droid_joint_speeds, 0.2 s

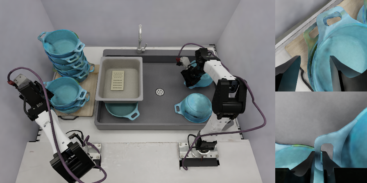R joints -2 103 75 -47 -16 -39, 360 -291 96, 24 27 -93, 70 -71 -2, 11. L joints 40 50 42 -25 1 -11, 227 483 202, 64 53 -56, 73 -65 21, 46. Camera -190 30 975, 50 -2 -87, -1 -100 2

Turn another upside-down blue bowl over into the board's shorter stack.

[0.08, -0.28, -0.06, 0.05, -0.21, 0.38, 1.00, -0.20, -0.03, 0.19, -0.33, 0.08, -0.23, 0.50]
